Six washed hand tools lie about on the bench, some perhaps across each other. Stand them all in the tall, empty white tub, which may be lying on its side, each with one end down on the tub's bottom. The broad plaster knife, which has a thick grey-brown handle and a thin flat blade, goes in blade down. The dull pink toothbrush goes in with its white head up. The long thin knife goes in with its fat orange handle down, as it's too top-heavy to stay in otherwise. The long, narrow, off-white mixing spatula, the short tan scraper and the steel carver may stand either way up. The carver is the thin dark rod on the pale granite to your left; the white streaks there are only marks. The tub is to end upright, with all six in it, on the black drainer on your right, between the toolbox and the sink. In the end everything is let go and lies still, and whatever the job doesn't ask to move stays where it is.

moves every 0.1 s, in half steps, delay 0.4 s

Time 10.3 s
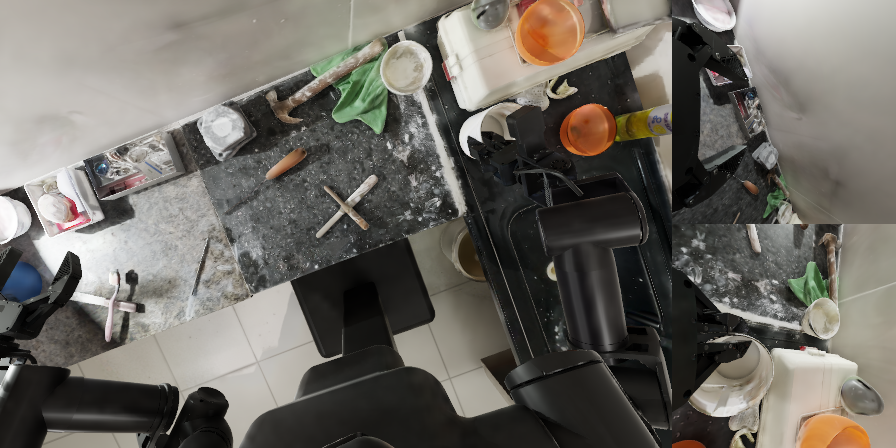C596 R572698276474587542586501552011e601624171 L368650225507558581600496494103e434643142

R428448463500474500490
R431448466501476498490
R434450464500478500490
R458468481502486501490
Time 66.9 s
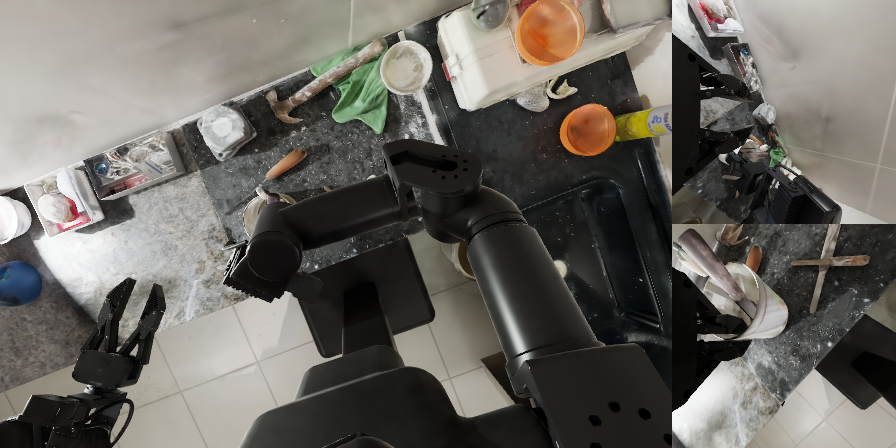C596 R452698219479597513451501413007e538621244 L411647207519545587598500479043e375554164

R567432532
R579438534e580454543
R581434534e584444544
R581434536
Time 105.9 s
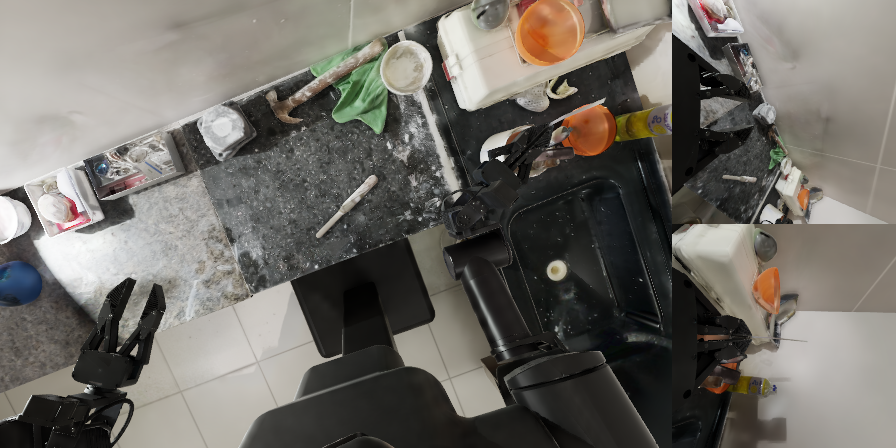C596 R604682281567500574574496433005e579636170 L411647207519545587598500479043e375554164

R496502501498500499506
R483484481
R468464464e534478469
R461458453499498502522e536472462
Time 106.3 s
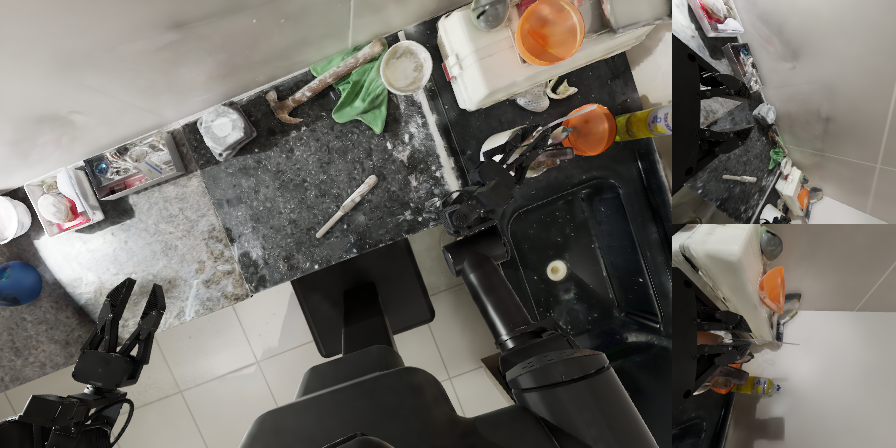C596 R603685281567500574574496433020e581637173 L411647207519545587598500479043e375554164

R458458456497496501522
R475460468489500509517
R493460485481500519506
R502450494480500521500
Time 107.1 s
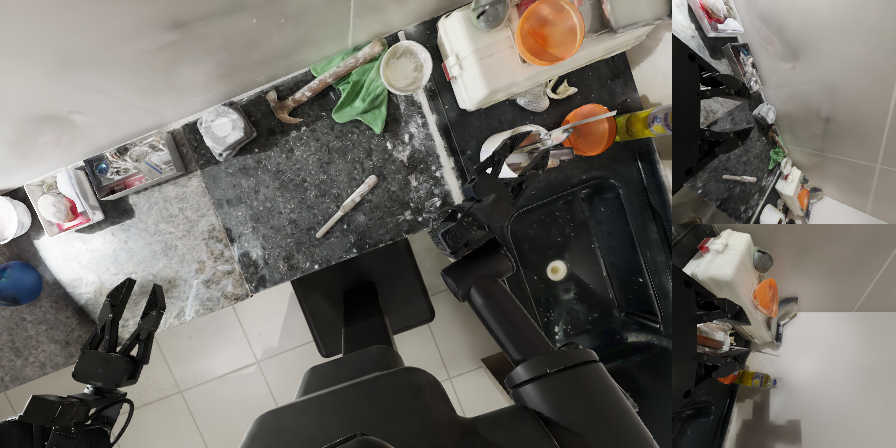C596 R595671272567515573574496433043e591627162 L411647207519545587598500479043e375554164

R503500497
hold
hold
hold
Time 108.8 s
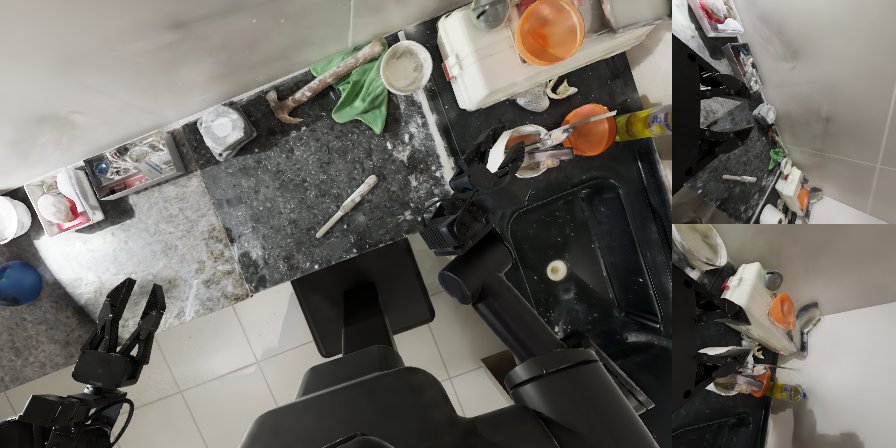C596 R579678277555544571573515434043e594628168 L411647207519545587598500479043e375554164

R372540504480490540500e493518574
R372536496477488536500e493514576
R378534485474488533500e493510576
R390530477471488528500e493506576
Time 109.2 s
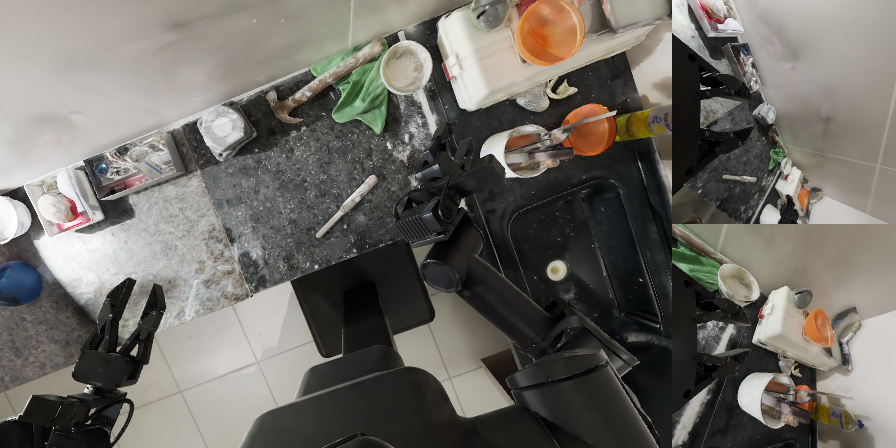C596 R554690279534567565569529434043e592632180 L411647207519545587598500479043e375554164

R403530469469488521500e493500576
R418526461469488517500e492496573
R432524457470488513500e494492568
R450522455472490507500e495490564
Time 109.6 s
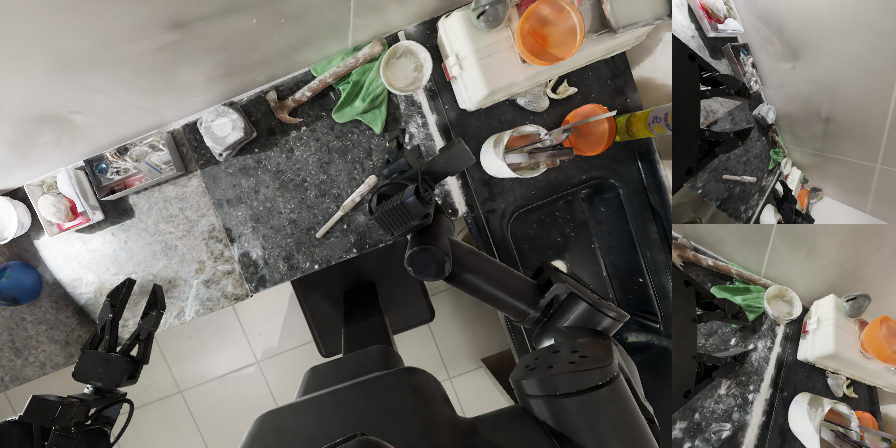C596 R530699274510586550566532432043e591634194 L411647207519545587598500479043e375554164

R465520454472492503500e496488562
R478518454472494501500e496486556
R488514460475494498500e498484550
R497512465478494497500e498484544
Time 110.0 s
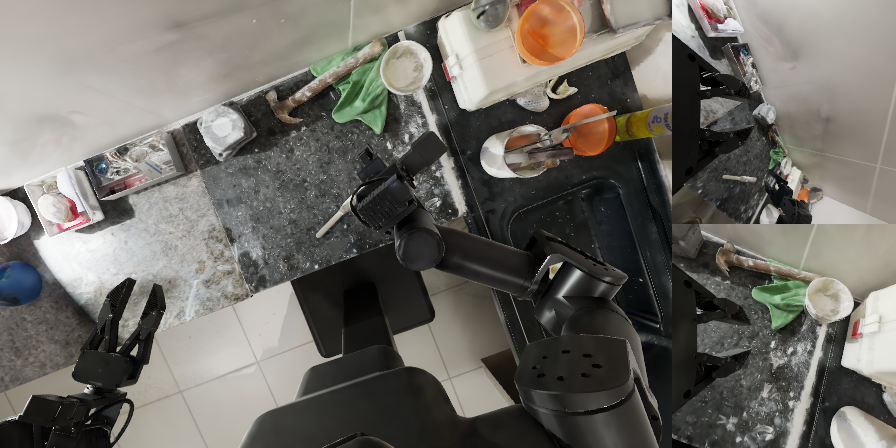C596 R515705263498596528568522430043e590633207 L411647207519545587598500479043e375554164

R503508472482496496500e500486536
R510506478487498495500e499488527
R508504484489500494500e499492521
R507502492495500496500e497494514
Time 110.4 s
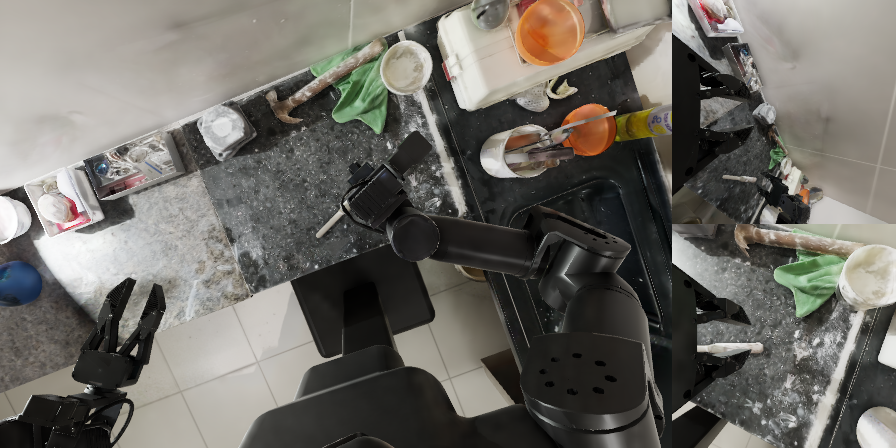C596 R512709253497600508571508430043e590631216 L411647207519545587598500479043e375554164

Re500496506
hold
hold
hold
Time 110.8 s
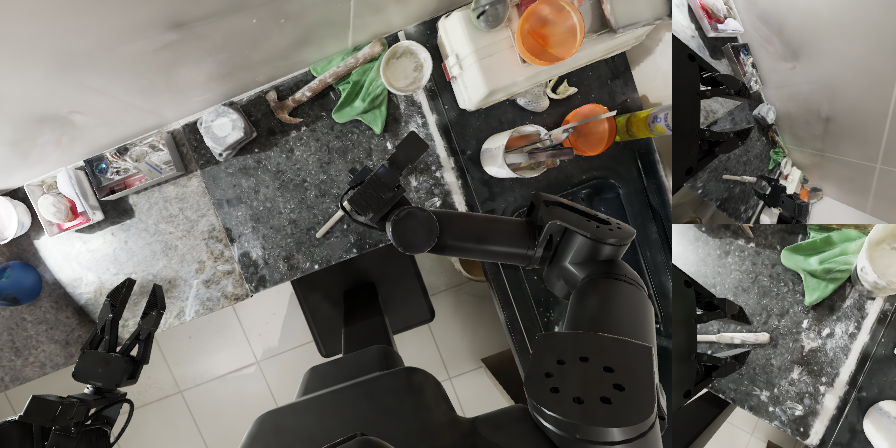C596 R513710249500600501572501430043e590629221 L411647207519545587598500479043e375554164

hold
R500506500500500500492
R500512500500500500492
R501516498498500499494
R499516496e497494516
R501514496e498492518
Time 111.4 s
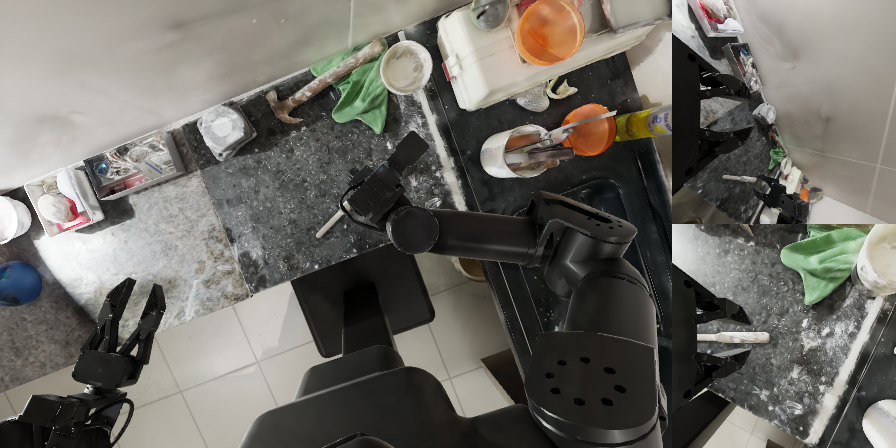C596 R513710249500600501572501431041e589629221 L411647207519545587598500479043e375554164

R503512503
R501514503
R500516500
R498516499
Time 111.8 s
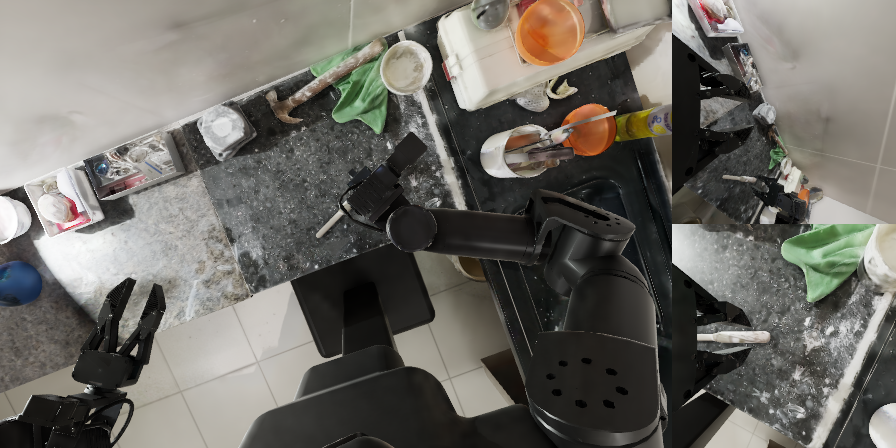C596 R513713248499600500572500431036e589628222 L411647207519545587598500479043e375554164

R501516498e497494516
R501510496e498492518
R503504503
R499504502
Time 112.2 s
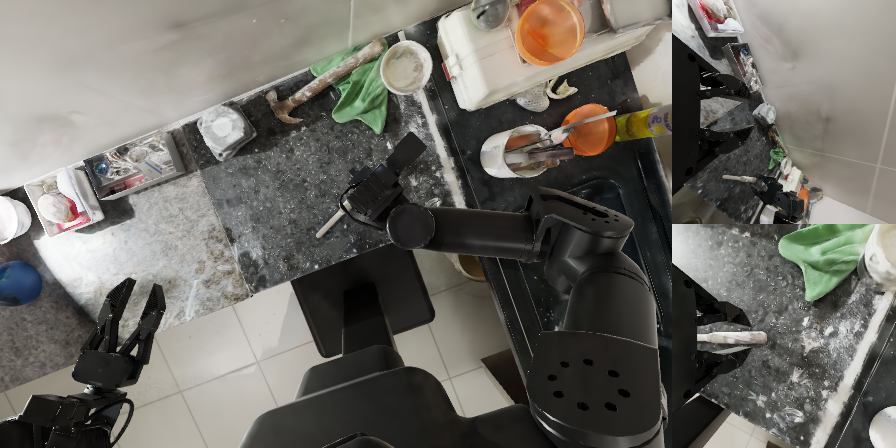C596 R513716249500600500572500430036e589628224 L411647207519545587598500479043e375554164

R500506500
R500506500
R500506500
R498506499e497492516
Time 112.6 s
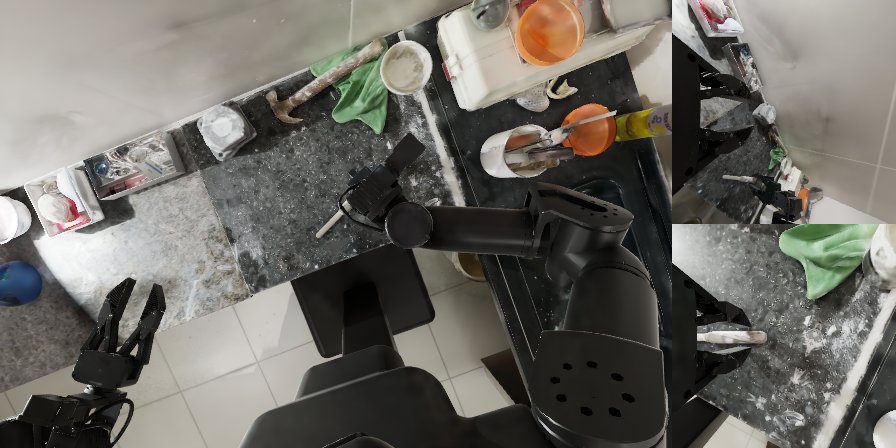C596 R513717249500600500572500431036e588627225 L411647207519545587598500479043e375554164

R499506497e496492518
R501502504
R502504501
R502506501
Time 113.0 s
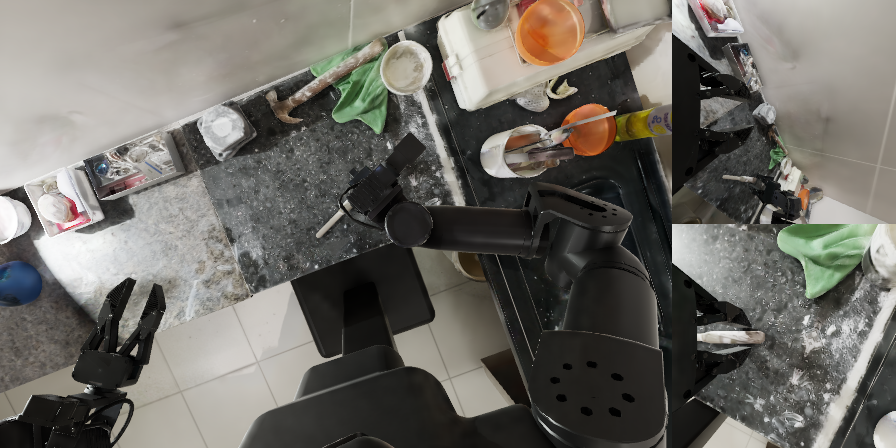C596 R513719248500600499572500430036e588627226 L411647207519545587598500479043e375554164

R500500500
hold
hold
hold
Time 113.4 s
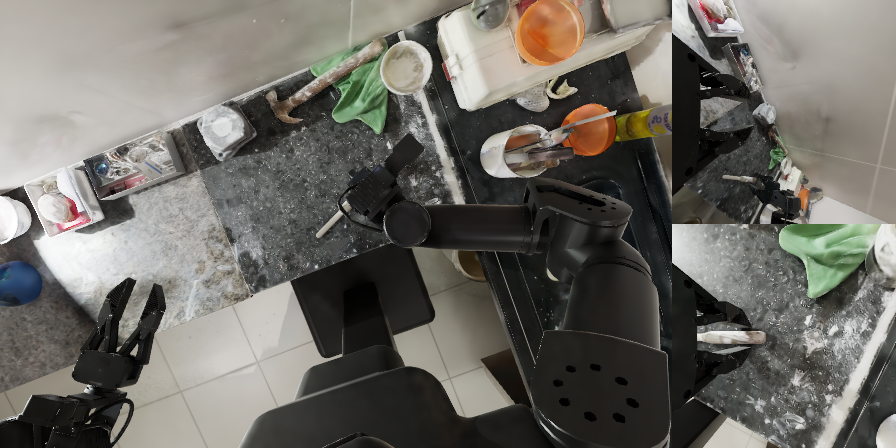C596 R513719249500600500572500431036e588626227 L411647207519545587598500479043e375554164

hold
R500498500
R500498500500500500464
R500498500500500500464
R500500500500500500475
R502502501500500500488e499494508
R502502501500500500488e499494508
R503502499500500500488
hold
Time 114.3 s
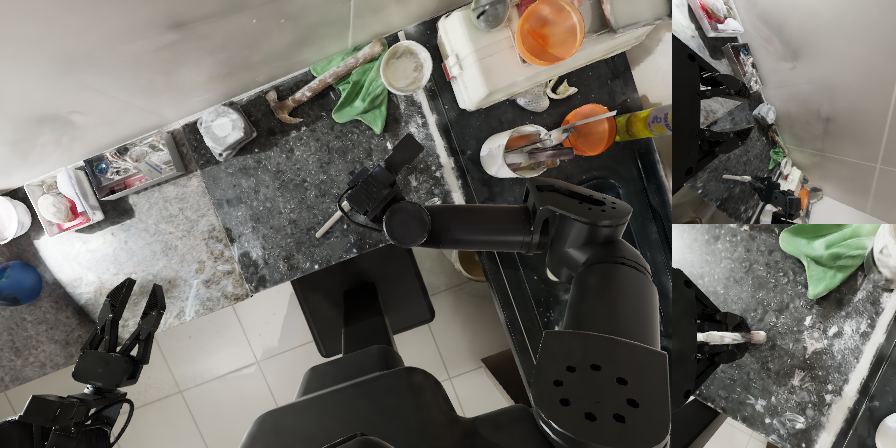C596 R513718249500600500572500431013e587626228 L411647207519545587598500479043e375554164

hold
R503478499
R503454499
R511432506502504501490
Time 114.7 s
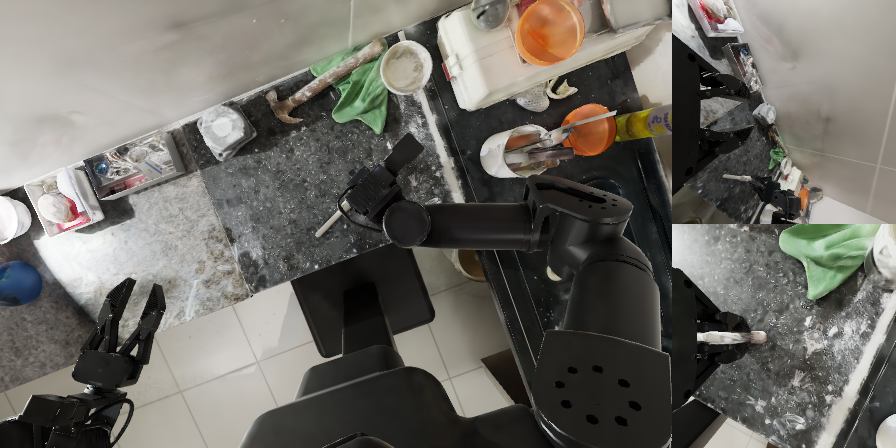C596 R513718249499600500572501431013e588625229 L411647207519545587598500479043e375554164

R525422508502510501490
R549428513501522503490e545456516
R564438516501528503490e553448512
R574442517501530498490
R571442514500530500490
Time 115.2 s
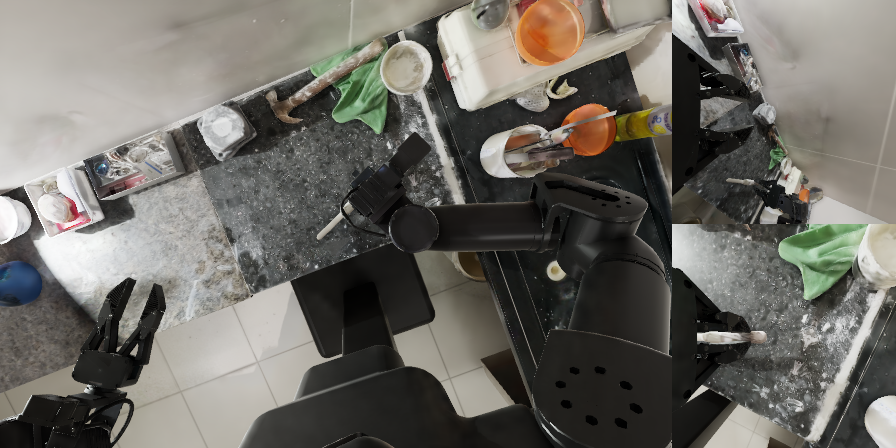C596 R516707248501600499569499428013e592621230 L411647207519545587598500479043e375554164

R573444510501530503490
R576446512502530501490
R544466507500518500490e530460500
R511488504e508482507
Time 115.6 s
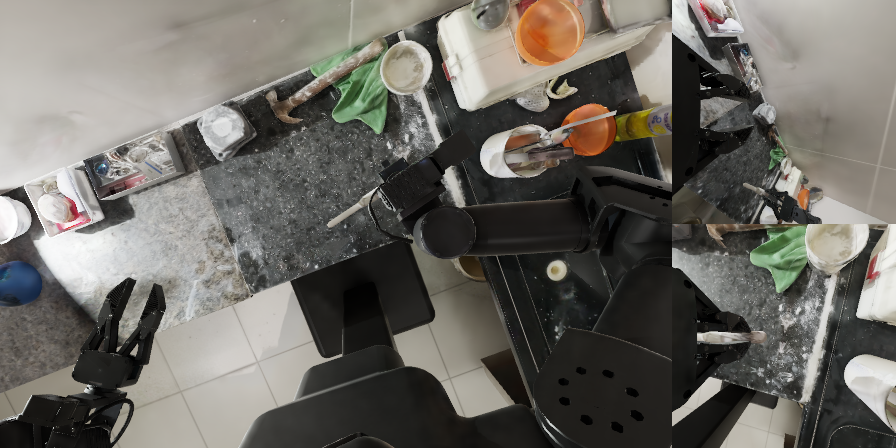C596 R530695251500600499552499414013e602612231 L411647207519545587598500479043e375554164

R497494501
hold
R496498501e500500500
R487496508503498503490e496506499
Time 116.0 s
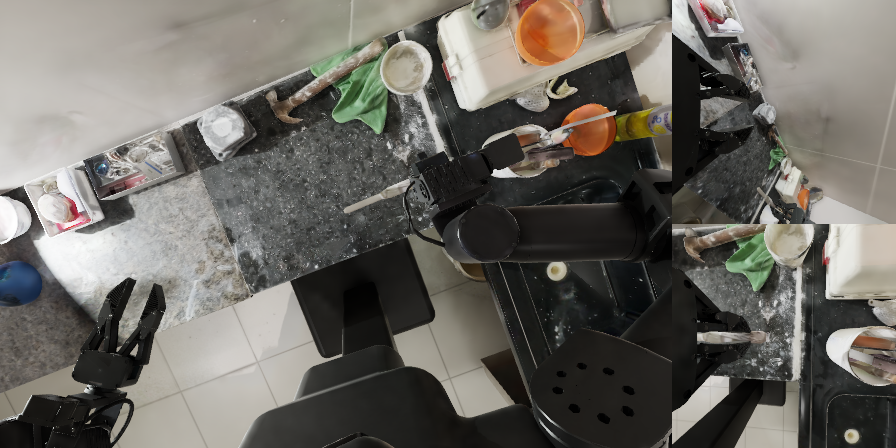C596 R540689253500600500539500408013e609605229 L411647207519545587598500479043e375554164

R475496517510496508490e496512494
R462494523514494509490e493520489
R453490526515494512490e490528486
R445486532520494515490e489532482
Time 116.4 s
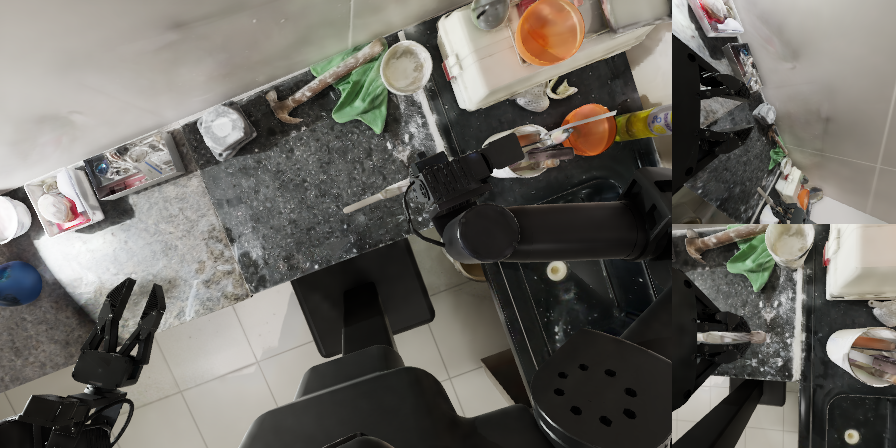C596 R539688254499600501540501408013e609605229 L411647207519545587598500479043e375554164

R442482539524494517490e490534475
R442476539526494515490e488540468
R446468545530496517490e486542461
R453464545531498515490e487542453
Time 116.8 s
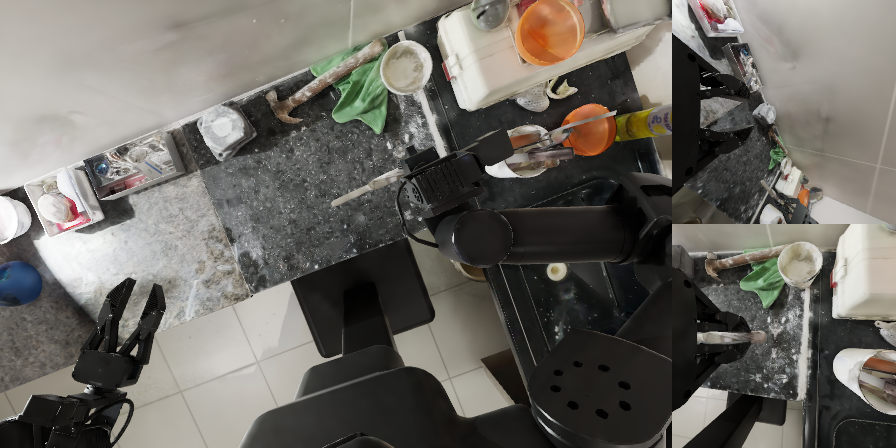C596 R530686261490598514543517411013e607610226 L411647207519545587598500479043e375554164

R466460550533502514490e484544448
R479456550534506512490e485542440
R499454551536508506490e484540431
R520454547536512500490e484536425
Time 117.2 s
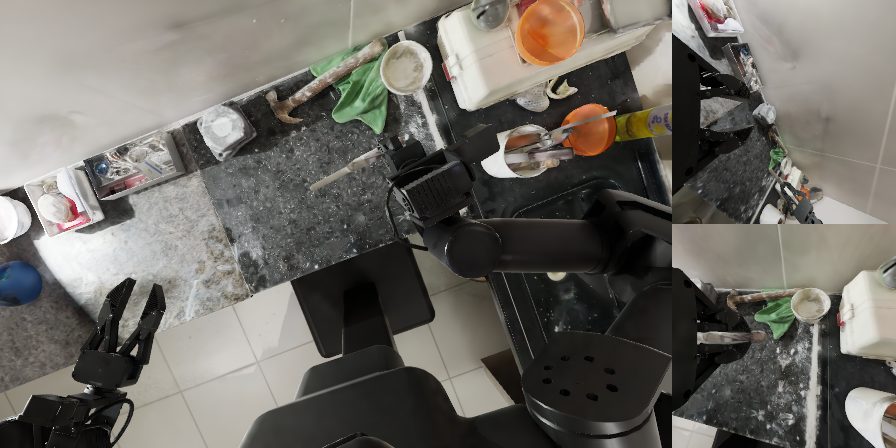C596 R519679272479591536543542420013e605618219 L411647207519545587598500479043e375554164

R543456542535516495490e484532416
R560460535536516489490e486524411
R583464529534520482490e488516407
R600470518530522474490e487510404
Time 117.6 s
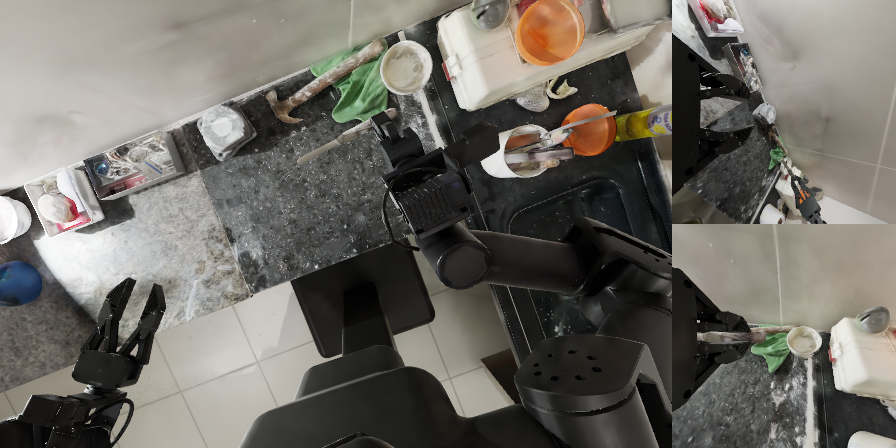C596 R517667284477576561537565434013e601625206 L411647207519545587598500479043e375554164

R613476505526522469490e486502400
R623482492521522463490e487494398
R631484482518522455490e488486401
R633488470513522450490e487478404
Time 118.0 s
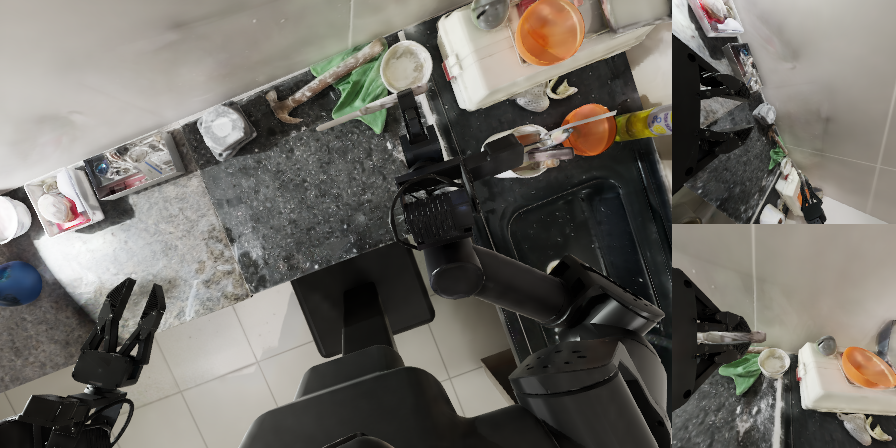C596 R532657291495557582539577449013e598629189 L411647207519545587598500479043e375554164

R630490460508520448490e486472406
R625492452502518446490e485466410
R620492446498516444490e484462416
R611494443494514443490e486458423
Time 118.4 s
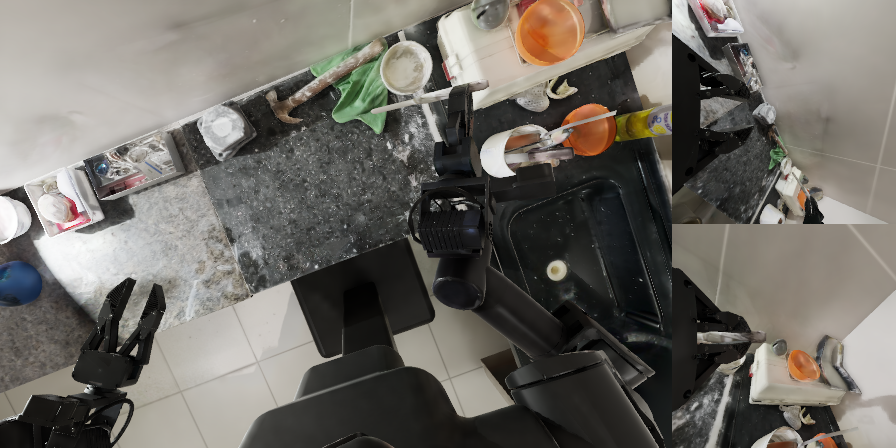C596 R557651289523540589555570454013e595628170 L411647207519545587598500479043e375554164

R601494442491512446490e486458432
R592494443490510450490e486458438
R582492446488508454490e487458447
R570494450487508457490e488462454
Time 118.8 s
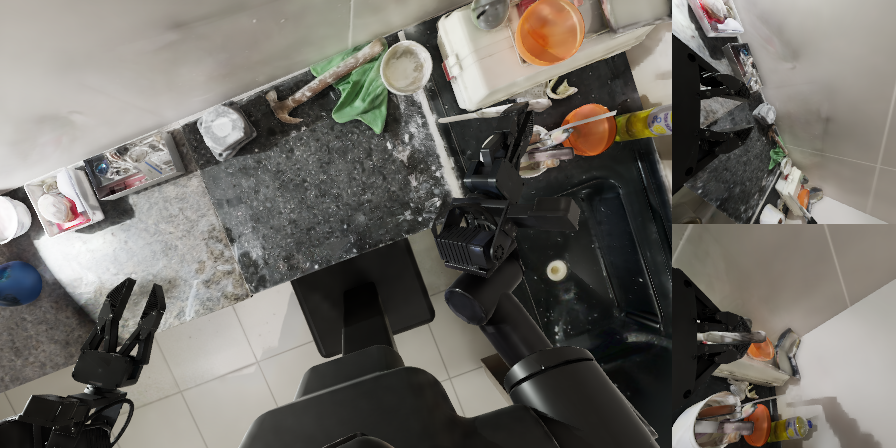C596 R580648280545524586574544448014e592621153 L411647207519545587598500479043e375554164

R557492456487506464490e488468462
R546494465489504471490e491472471
R534494474493504478490e495480479
R520498484496502488490e496488488
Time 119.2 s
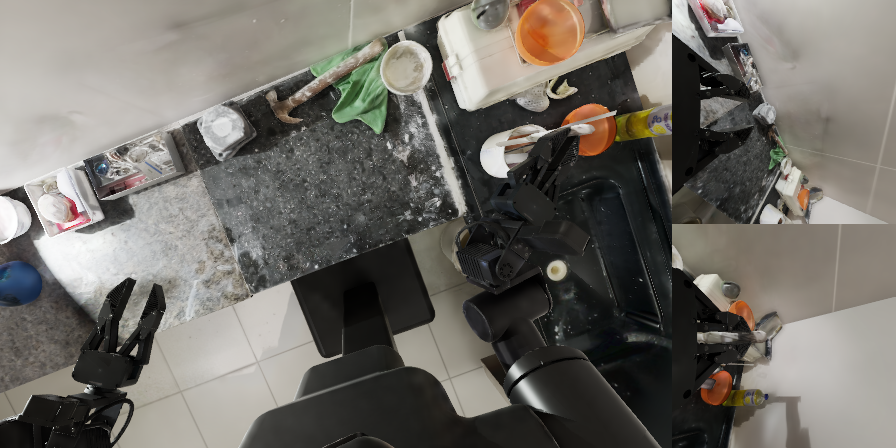C596 R596646270556513582581513442014e589614143 L411647207519545587598500479043e375554164

R511500493e498494495
R505498498
hold
hold
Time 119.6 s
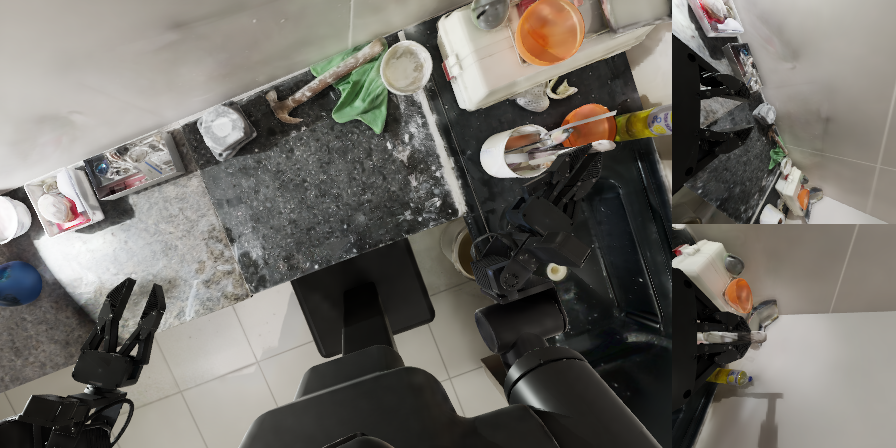C596 R602645264560508580580498440014e588610138 L411647207519545587598500479043e375554164

hold
R503510499e499504502
R501540498e500516513
R499574497497502501490e502530526
R497594497e503538535
R494594498497498501490e502538537
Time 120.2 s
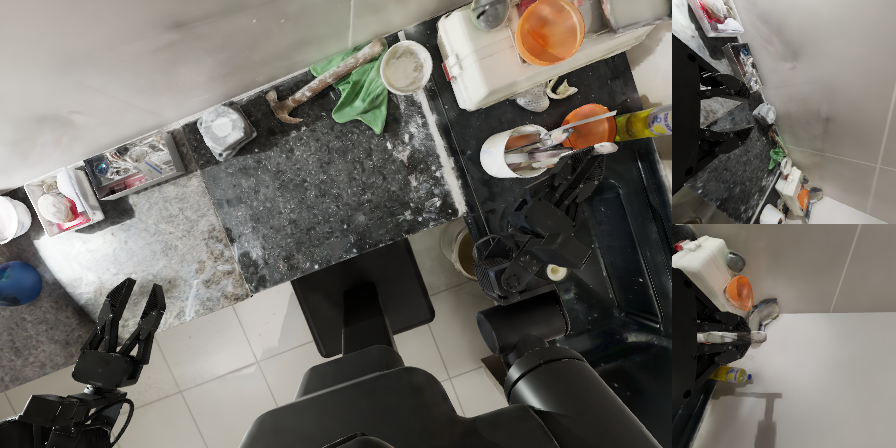C596 R603646264560508580580497440014e588610139 L411647207519545587598500479043e375554164

R494580498e502532532
R496552501e500522523
R497520503e500512513
R497502503
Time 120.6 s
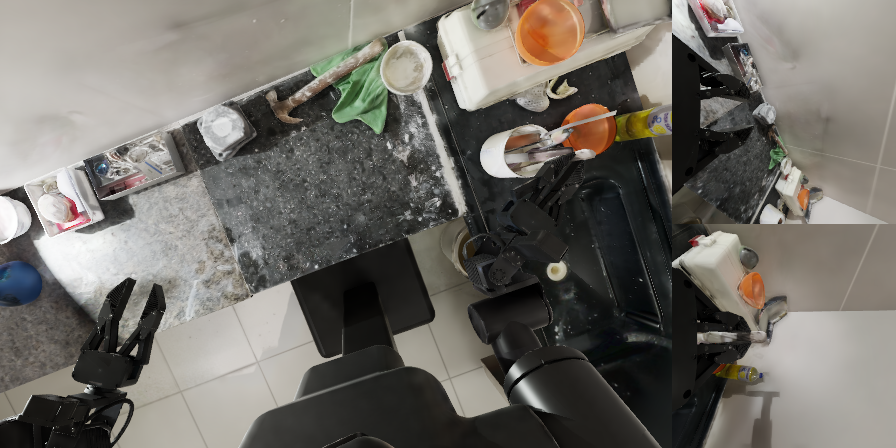C596 R603663263560510579580496440014e588615143 L411647207519545587598500479043e375554164

R497498503
hold
hold
hold
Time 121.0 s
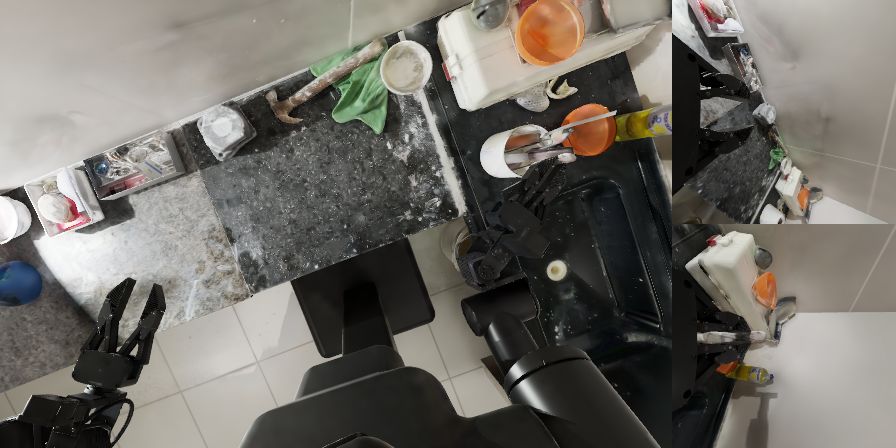C596 R603669262560510579580496440014e587619147 L411647207519545587598500479043e375554164

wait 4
R500530500
R500560500
R500566500e510528544
R499534502498500499516e531510540
R496508505499498497516
R496500501500498500514
R499502497500500500506e525494515
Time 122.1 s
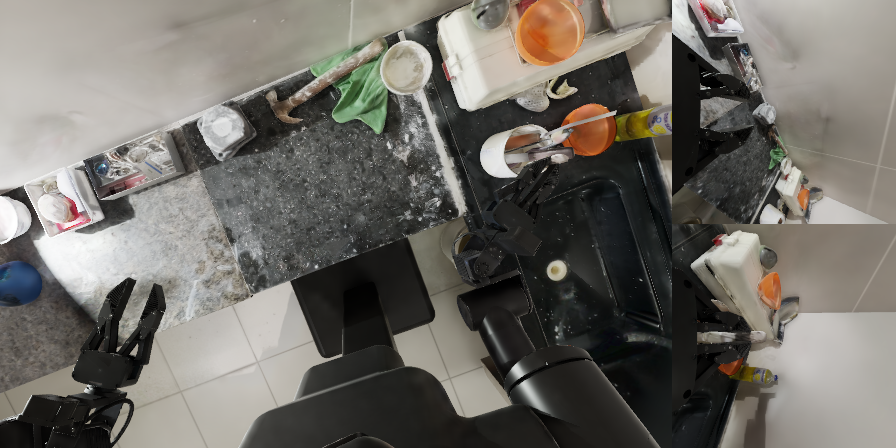C596 R603678262561510579579497439014e587622150 L411647207519545587598500479043e375554164

R481478474e532476498
R461454455
R455446436
R458448431
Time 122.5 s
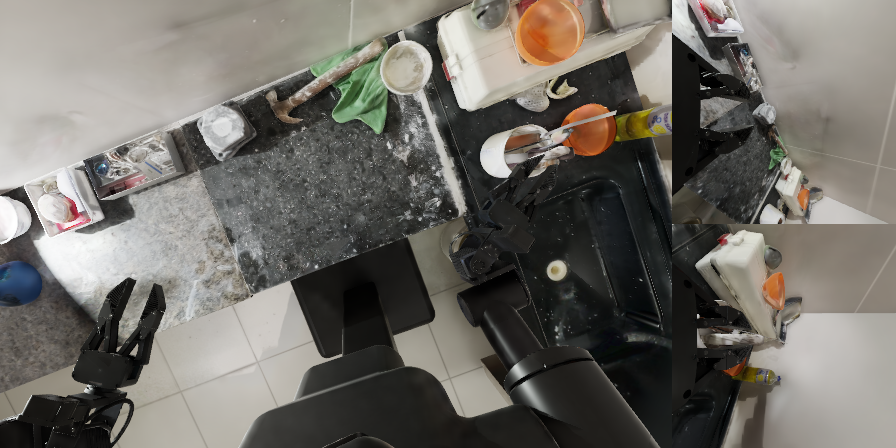C596 R603678262561509579579496439028e591622153 L411647207519545587598500479043e375554164

R458448431497500501515
R458446432497502503515e504448457
R477470456495502502511
R493494483
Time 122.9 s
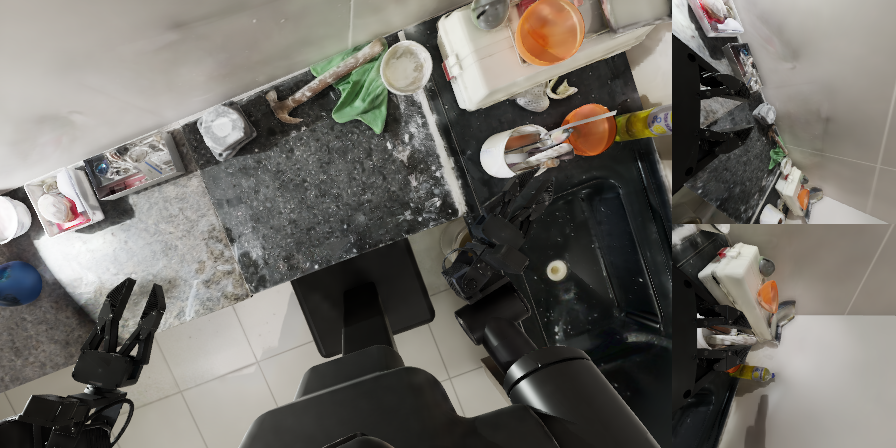C596 R594667253560508580580496440028e594615148 L411647207519545587598500479043e375554164

R503504492
R502504494
R502504494
R502502494
